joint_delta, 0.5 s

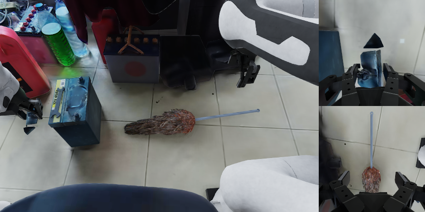R joints 1 -40 -1 -153 -1 112 44, 331 -401 321, -1 0 -100, -100 -3 1, 85. L joints -21 -16 6 -164 3 147 117, 338 302 144, -1 0 -100, 0 100 0, 46. Camera -74 -137 812, 53 -4 -85, -7 -100 0

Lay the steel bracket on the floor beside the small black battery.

L490614506495480623516460
